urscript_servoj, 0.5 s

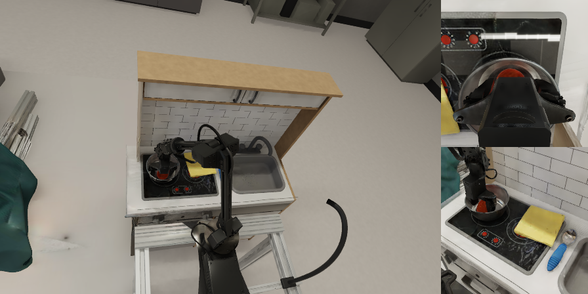R joints 27 25 25 3 40 -156, 276 142 34, -1 1 -100, 0 100 1, 53. Camera -203 248 854, 55 -33 -77, -19 -94 27
servoj([0.4661, 0.4400, 0.4394, 0.0497, 0.6947, -2.7166])
rq_move(12)

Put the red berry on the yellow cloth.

servoj([0.4681, 0.4554, 0.4512, 0.0505, 0.6649, -2.7169])
rq_move(255)
